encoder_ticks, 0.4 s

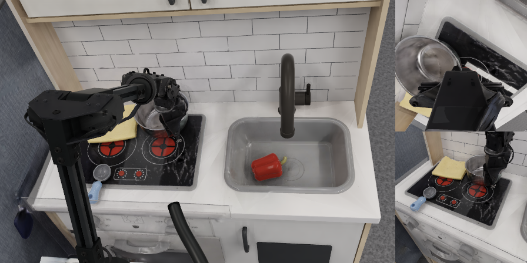R joints -5 22 18 10 40 46, 360 -18 107, 18 8 -98, -84 -51 -20, 5. Camera -195 -258 794, 61 20 -76, 15 -98 -15
1991,2293,2255,2166,2506,2569,5

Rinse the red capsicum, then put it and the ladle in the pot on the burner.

1989,2246,2259,2161,2559,2572,0
